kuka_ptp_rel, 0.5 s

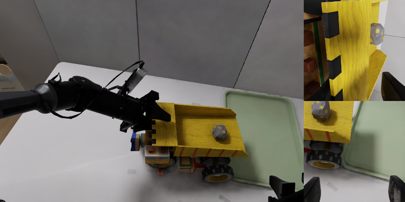R joints 22 36 -33 -6 45 7, 195 -242 241, 68 23 -70, 31 -95 -1, 64. L joints -18 94 -52 -80 47 25, 305 40 196, 20 -83 -53, 14 -51 85, 40. Camera -20 -9 693, 61 14 -78, 22 -97 0

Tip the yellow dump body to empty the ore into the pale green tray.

R: GRIP(64.2)
L: PTP_REL {A1 -4.71, A2 -0.51, A3 -10.11, A4 13.06, A5 -0.92, A6 -18.66}
L: GRIP(40.0)
